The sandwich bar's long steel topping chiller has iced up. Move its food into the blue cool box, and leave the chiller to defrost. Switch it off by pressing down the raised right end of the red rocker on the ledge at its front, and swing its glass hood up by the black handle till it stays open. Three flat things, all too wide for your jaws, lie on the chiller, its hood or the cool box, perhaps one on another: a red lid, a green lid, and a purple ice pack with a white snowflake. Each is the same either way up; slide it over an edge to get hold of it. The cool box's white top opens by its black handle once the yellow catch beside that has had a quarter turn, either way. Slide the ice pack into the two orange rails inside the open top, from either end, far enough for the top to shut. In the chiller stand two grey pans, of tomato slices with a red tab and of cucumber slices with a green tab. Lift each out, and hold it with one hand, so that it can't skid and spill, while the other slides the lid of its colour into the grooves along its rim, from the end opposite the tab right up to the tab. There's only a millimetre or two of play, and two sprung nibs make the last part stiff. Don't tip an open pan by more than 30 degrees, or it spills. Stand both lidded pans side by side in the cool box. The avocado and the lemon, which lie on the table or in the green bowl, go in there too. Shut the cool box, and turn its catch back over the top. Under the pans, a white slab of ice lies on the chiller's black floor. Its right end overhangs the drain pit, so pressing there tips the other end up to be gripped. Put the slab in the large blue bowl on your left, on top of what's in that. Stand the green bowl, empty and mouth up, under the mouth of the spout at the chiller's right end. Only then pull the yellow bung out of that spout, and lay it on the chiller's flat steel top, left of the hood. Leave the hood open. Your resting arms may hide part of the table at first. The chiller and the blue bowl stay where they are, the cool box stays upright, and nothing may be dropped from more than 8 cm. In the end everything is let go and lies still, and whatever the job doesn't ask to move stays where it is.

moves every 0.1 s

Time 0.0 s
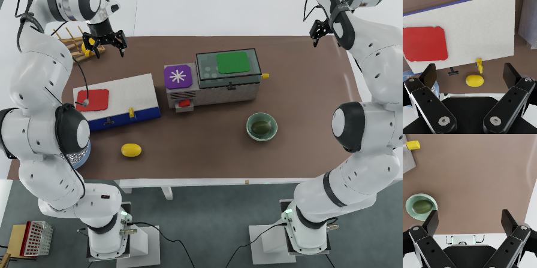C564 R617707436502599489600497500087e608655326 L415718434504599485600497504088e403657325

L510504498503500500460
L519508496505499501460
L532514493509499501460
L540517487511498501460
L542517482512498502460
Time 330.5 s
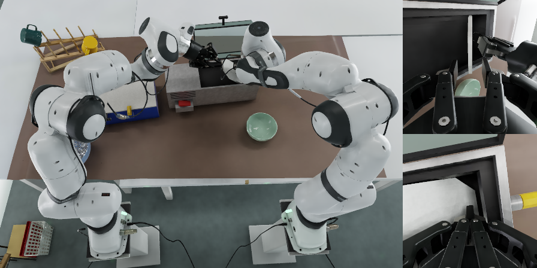C564 R552767452501598522600500494000e597660338 L518741447574567508566425507036e412666343

R497503499 L523520504
R497503499 L520517507
R497503499 L520516508
R497503499 L519513510
R497503499 L519511511
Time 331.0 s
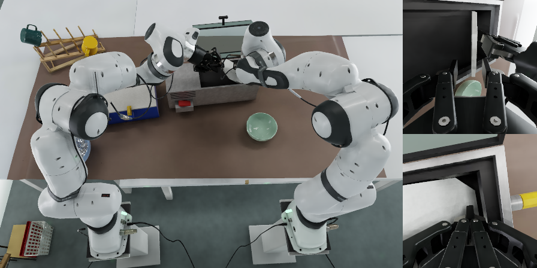C564 R552767452501598522600500494000e597660338 L522747445574566507566425508036e413668346

R497503499 L517508511
R497503499 L517507512
R497503499 L516506513
R497503499 L517507513
R497503499 L517508513
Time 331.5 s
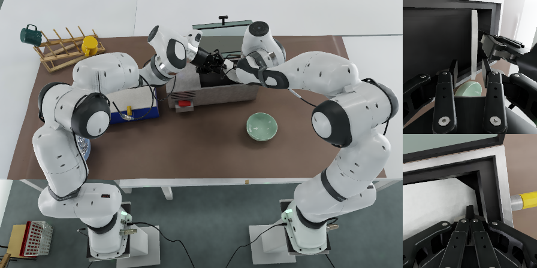C564 R552767452501598522600500494000e597660338 L524749445575566507566425508036e414669348

R497503499 L516508513
R497503499 L514506513
R497503499 L512504513
R497503499 L511503513
R497503499 L510502513
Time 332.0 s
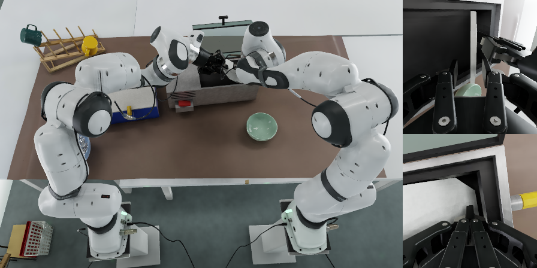C564 R552767452501598522600500494000e597660338 L526750446575566508565425507036e415670349

R497503499 L509503511500499499464
R497503499 L506503508500499499464
R497503499 L503502505499499500464
R497503499 L500500502500499500480
R497503499 L499499500500500500492
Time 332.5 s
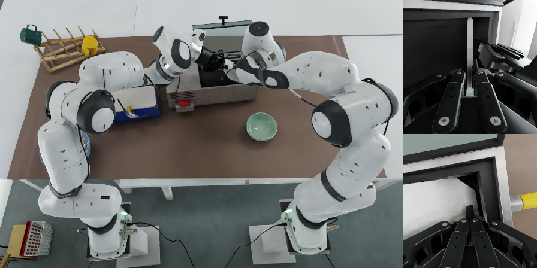C564 R552767452501597522600500494000e597660338 L528751449575565508565424508008e416672352

R497503498 L499499498500500500492
R497503498 L499499498500500500492
R497503498 L499498498
R497503498 L499499498
R497503498 L499499498
R497503498 L499499498
R497503498 L499499498
R497503498 L499499498
R497503498 L499499498
R497503498 L499499498
R497503498 L499499498
R497503498 L499499498
R497503498 L499499498
R497503498 L499499498
R497503498 L499499498
R497503498 L499499498
R497503498 L499499498
R497503498 L499499499
R497503498
R497495498
R497487498
R498477498
R498466498
R499457498
R502450497
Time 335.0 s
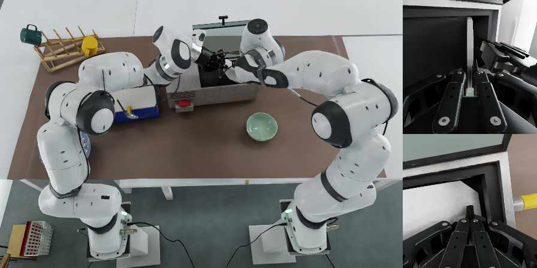C564 R550764453501597523600500494000e597660337 L528750448575565509565424508008e416672351

R504450495 L493495500
R504454494 L486489500
R504465493497500501500 L480483499
R504474493497499501500 L475478497
R503481493497499501500 L475471496
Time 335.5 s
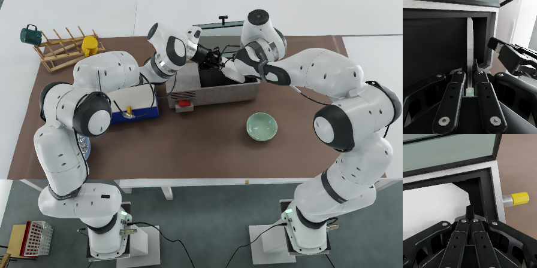C564 R550754454503597524600499493000e597658334 L523746448575565509564424510008e414669348

R503483493497499501500 L476466496
R503484494497499501500 L480460496
R503483494497499501500 L483456496
R504484495498499501500 L488463496
R504488496 L482468492499503500493
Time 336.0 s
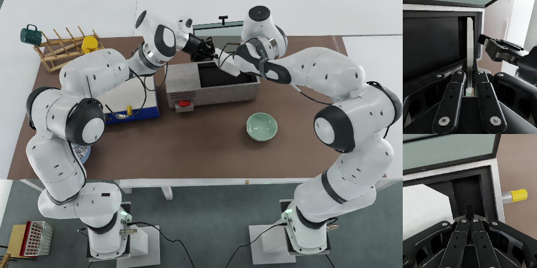C564 R550752453502598522600499493000e597658334 L517732447575565509565424508008e412664340

R505494498 L475472490499505500493
R504499499 L473479490499505499493
R502503500 L465487488499507499493
R501504500 L461496484500510499493
R499504499 L457502480500511499493
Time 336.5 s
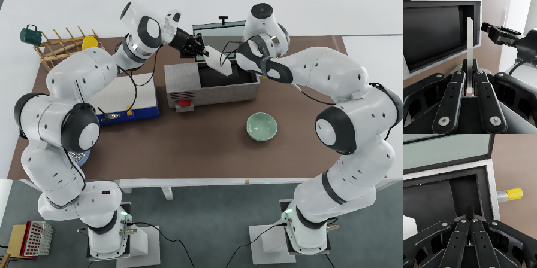C564 R551749452502598522600500494000e598658332 L507724443576565503564424505008e410660333

R499504499 L466503484501509500493
R499504499 L465503483501509500493
R500503500 L465502481501510499493
R500502501 L461502479501512499493
R499501502 L467502484501509499493
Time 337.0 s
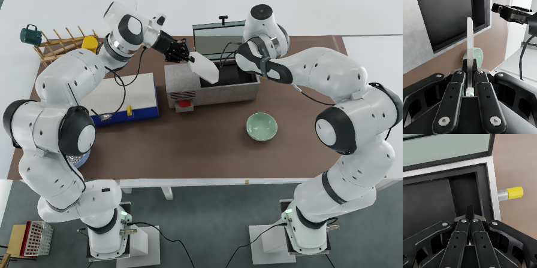C564 R551750451502598521600499494000e598658332 L491725436576564492564423497008e407658328

R499500502 L465502484501509499493
R499500502 L464502482501510498493
R499500502 L460502479500511498493
R499500502 L467502484501509499493
L466502484501509499493
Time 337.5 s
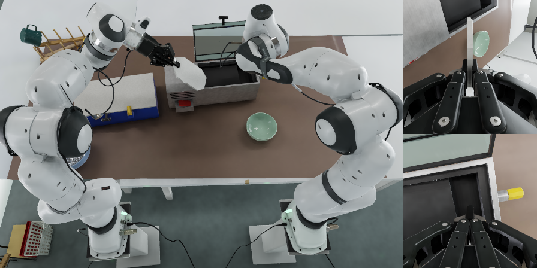C564 R551750452502598521600500494000e598658332 L477725430576563484562422491008e405657325

L464503482501510500493
L459505479501512500493
L465506484501510501493
L461508484501511502493
L459509482501512502493
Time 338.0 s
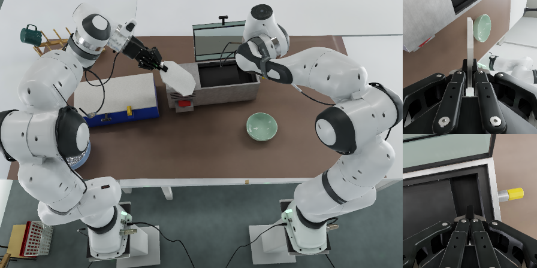C564 R551750452502598521600500494000e598658332 L465724423576560476558420484008e404657323

L454509479500513502493
L461508484500510502493
L460508484501510503493
L458508483501512503493
L454508480501513503493
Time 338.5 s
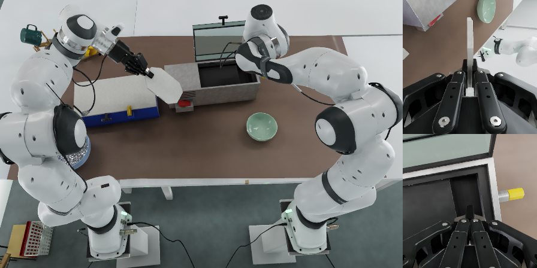C564 R551750452502598521600500494000e598658332 L452725416574559467555419478008e402657323

L461507484500511502493
L459506485500511502493
L457506485500512502493
L452506483501514503493
L459505488501512503493
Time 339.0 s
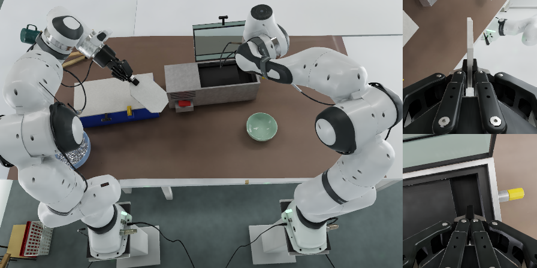C564 R551750452502598521600500494000e598658332 L438725409570559459551419472008e400656323

L458505489500512502493
L456506488500512502493
L450507486499514502493
L458507491499511502493
L456507491499512501493
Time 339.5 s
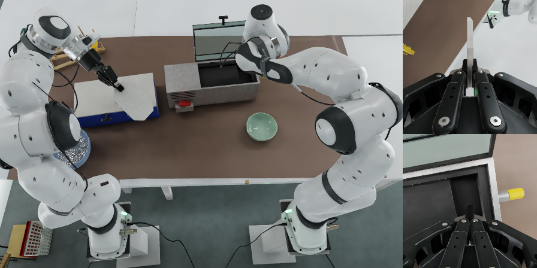C564 R551750452502598521600500494000e598658332 L425725402565559452548419466008e398657323

L454508491499513501493
L449509488498515501493
L456508493498512501493
L455508494498512501493
L452508492498513501493
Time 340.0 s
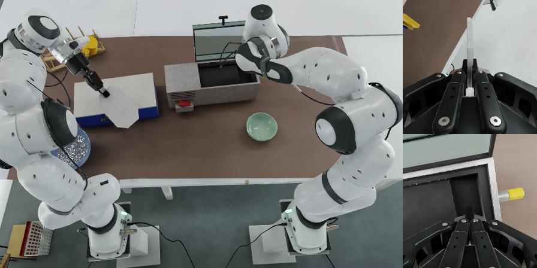C564 R551750452502598521600500494000e598658332 L412726396560558445543419461008e396657324

L447508489498514502493
L455507493498512502493
L454507493498512501493
L451507491498513501493
L446507488498514501493
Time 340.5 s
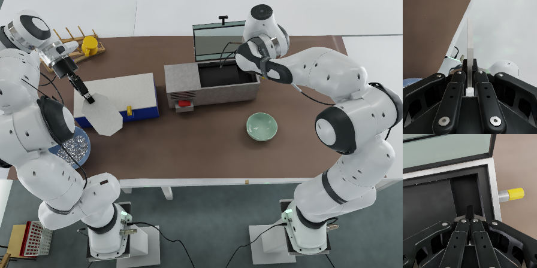C564 R551750452502598521600500494000e598658332 L399726389553558438537419455008e394658325

L454507493498511501493
L453506493497512501493
L450506491497513501493
L445506489497514501493
L454506493497511501493
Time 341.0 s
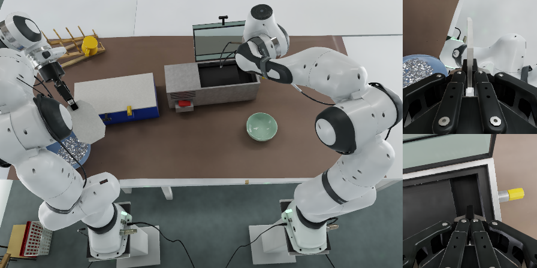C564 R551750452502598522600500494000e598658332 L386727383546558433532419452008e392658327

L453505492497511501493
L450505491497513501493
L444505488497514501493
L454505493497511501493
L454509493497511501493
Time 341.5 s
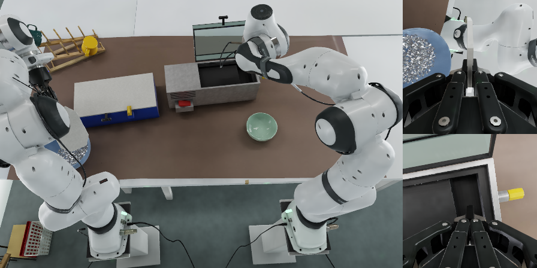C564 R551750452502598522600500494000e598658332 L371728377538558428525418448008e390659327

L453513492497511501493
L456515493496511501493
L463522497497509501493
L471527500497507501493
L476529501498507502493
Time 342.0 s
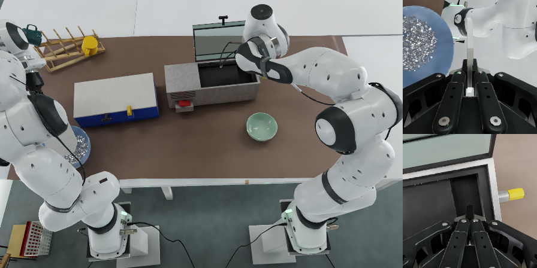C564 R551750452502598521600500494000e598658332 L362732374534557425521418447008e388659329

L478528500497506502493
L481522500498506502493
L483519501498505502493
L484518501498505502493
L484518501498505503493
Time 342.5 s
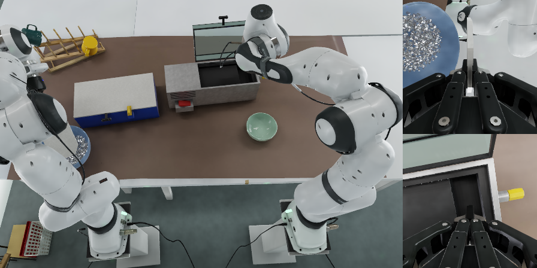C564 R551750452501598521600500494000e598658332 L361737374533556424520417447008e387660330

L484519501498505503493
L484520501498504503493
L484519502498504502493
L484516502498504502493
L485513502498504502493
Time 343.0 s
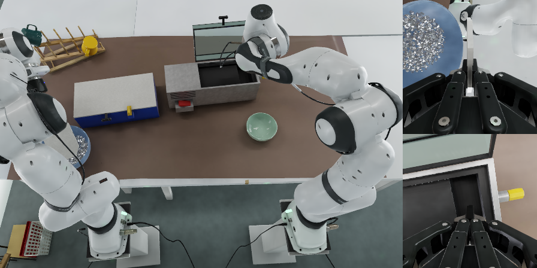C564 R551750452501598521600500494000e598658332 L361740373533556424520417447008e387660331

L485511502498505503493
L485510502498505503493
L485510502498505503493
L485510502498505503493
L488509502498504502493
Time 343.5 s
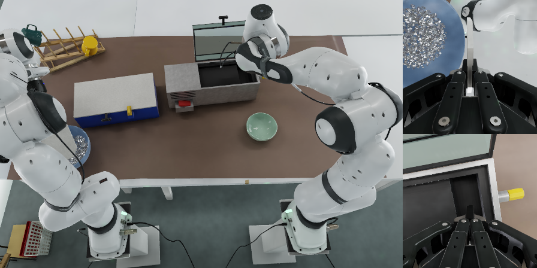C564 R551750452501598521600500494000e598658332 L359742373531556423520417448008e386661331

L493506503499503501493
L497503503
L499499503
L499497503
L499496502
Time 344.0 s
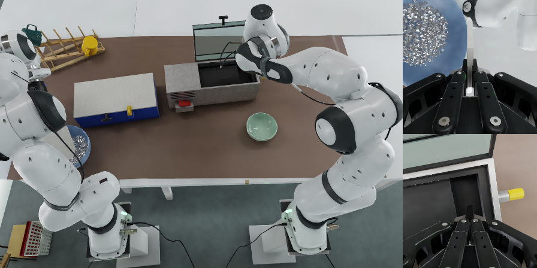C564 R551750452501598521600500494000e598658332 L357744374528555422519417448008e386661333

L499496502
L500497500
L500498499
L501499498
L501499498
L501499498
L501499498
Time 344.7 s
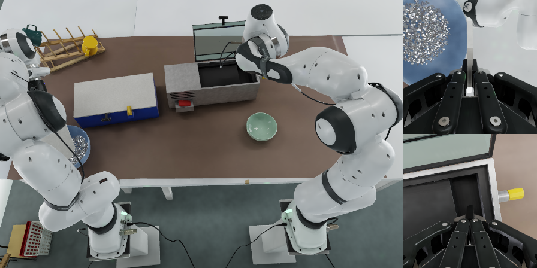C564 R551750452502598521600500494000e598658332 L357743374528556422519417447008e386661333

L501499498
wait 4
L501508500499499500493
L501516500
L501525501498499500493
L501532502498498501493
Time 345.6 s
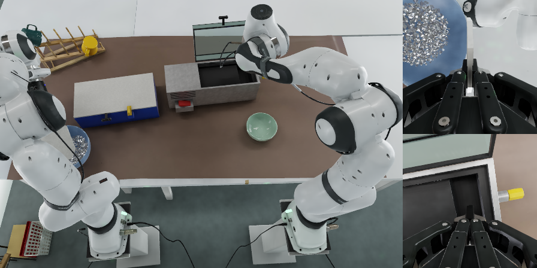C564 R551750452502598521600500494000e598658332 L357744374529555422519417448008e385662333

L501529502
L502527502498498501493
L502524502499498502493
L503520502499498502493
L503519502500498503493
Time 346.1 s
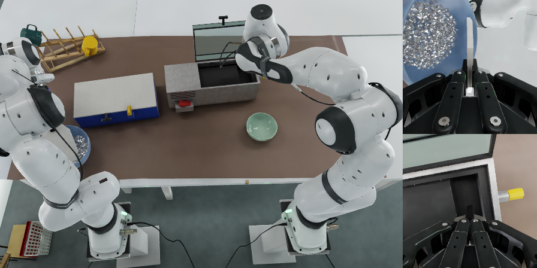C564 R551750452502598521600500494000e598658332 L357752374530553420518415450008e383664337

L503518501500498503493
L503517501500498503493
L503517501
L503517501
L502518501
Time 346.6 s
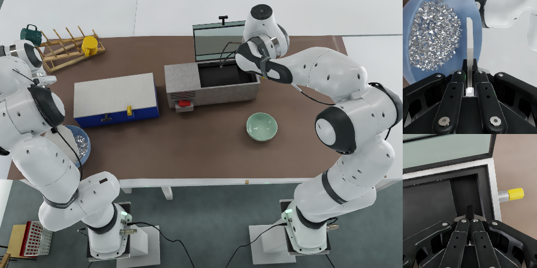C564 R551750452502598521600500494000e598658332 L357756374529553420519415451008e382664338

L502515501
L502512501
L503509501
L503508501
L503507501
